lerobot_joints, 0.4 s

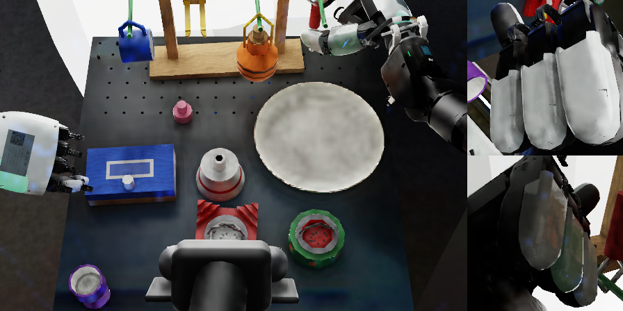R joints -29 -81 100 35 26 -32, 640 -116 131, 27 93 -26, -96 28 0, 46, tips 21 103 77, 25 35 85, 22 75 6, 41 72 -3, 58 70 -12. L joints 25 -41 81 97 -82 21, 390 257 112, -5 -4 -100, -15 -99 5, 74, tips 24 -120 80, 27 -23 89, 13 -78 8, 31 -76 -3, 47 -74 -13. Camera 3 0 859, 48 1 -87, 0 -100 -1
{"right_j1.pos": -29.1, "right_j2.pos": -80.7, "right_j3.pos": 99.6, "right_j4.pos": 34.7, "right_j5.pos": 25.6, "right_j6.pos": -31.7, "right_grip.pos": 48, "right_thumb_x.pos": 20.6, "right_thumb_y.pos": 103.3, "right_thumb_z.pos": 77.3, "right_index_x.pos": 24.8, "right_index_y.pos": 34.5, "right_index_z.pos": 85.4, "right_middle_x.pos": 22.1, "right_middle_y.pos": 75.0, "right_middle_z.pos": 6.3, "right_ring_x.pos": 40.8, "right_ring_y.pos": 71.8, "right_ring_z.pos": -3.4, "right_little_x.pos": 58.2, "right_little_y.pos": 70.2, "right_little_z.pos": -12.4, "left_j1.pos": 25.4, "left_j2.pos": -41.1, "left_j3.pos": 80.8, "left_j4.pos": 97.2, "left_j5.pos": -81.7, "left_j6.pos": 21.1, "left_grip.pos": 79, "left_thumb_x.pos": 24.1, "left_thumb_y.pos": -120.4, "left_thumb_z.pos": 79.7, "left_index_x.pos": 27.2, "left_index_y.pos": -23.4, "left_index_z.pos": 89.0, "left_middle_x.pos": 13.3, "left_middle_y.pos": -78.3, "left_middle_z.pos": 7.7, "left_ring_x.pos": 31.4, "left_ring_y.pos": -75.8, "left_ring_z.pos": -3.4, "left_little_x.pos": 46.8, "left_little_y.pos": -74.3, "left_little_z.pos": -13.5}

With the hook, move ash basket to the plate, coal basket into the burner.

{"right_j1.pos": -28.8, "right_j2.pos": -81.7, "right_j3.pos": 100.2, "right_j4.pos": 35.0, "right_j5.pos": 25.4, "right_j6.pos": -31.9, "right_grip.pos": 2, "right_thumb_x.pos": 22.3, "right_thumb_y.pos": 88.9, "right_thumb_z.pos": 74.3, "right_index_x.pos": 26.1, "right_index_y.pos": 50.9, "right_index_z.pos": 80.2, "right_middle_x.pos": 22.1, "right_middle_y.pos": 75.0, "right_middle_z.pos": 6.3, "right_ring_x.pos": 40.8, "right_ring_y.pos": 71.8, "right_ring_z.pos": -3.4, "right_little_x.pos": 58.2, "right_little_y.pos": 70.2, "right_little_z.pos": -12.4, "left_j1.pos": 25.4, "left_j2.pos": -41.1, "left_j3.pos": 80.8, "left_j4.pos": 97.2, "left_j5.pos": -81.7, "left_j6.pos": 21.1, "left_grip.pos": 85, "left_thumb_x.pos": 24.2, "left_thumb_y.pos": -120.0, "left_thumb_z.pos": 79.7, "left_index_x.pos": 27.3, "left_index_y.pos": -23.8, "left_index_z.pos": 89.0, "left_middle_x.pos": 13.3, "left_middle_y.pos": -78.3, "left_middle_z.pos": 7.7, "left_ring_x.pos": 31.4, "left_ring_y.pos": -75.8, "left_ring_z.pos": -3.4, "left_little_x.pos": 46.8, "left_little_y.pos": -74.3, "left_little_z.pos": -13.5}
